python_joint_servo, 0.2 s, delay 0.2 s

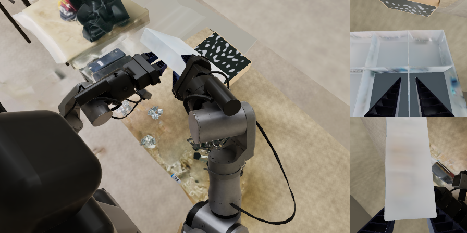R joints -62 -25 17 -102 -64 77 31, 459 93 276, 36 73 -58, -76 -13 -64, 46. L joints 2 1 -7 -130 -4 32 -107, 491 173 207, 99 -8 -10, 6 97 -24, 28. Camera 173 -202 958, 24 26 -94, 74 -67 0
right.servo_j([-1.074, -0.436, 0.300, -1.787, -1.119, 1.345, 0.546])
right.gripper.move(0.046)
left.servo_j([0.033, 0.013, -0.119, -2.267, -0.062, 0.555, -1.864])
left.gripper.move(0.028)

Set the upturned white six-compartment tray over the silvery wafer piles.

right.servo_j([-1.008, -0.438, 0.306, -1.857, -1.069, 1.277, 0.505])
right.gripper.move(0.000)
left.servo_j([0.202, 0.128, -0.161, -2.378, -0.160, 0.524, -2.002])
left.gripper.move(0.030)
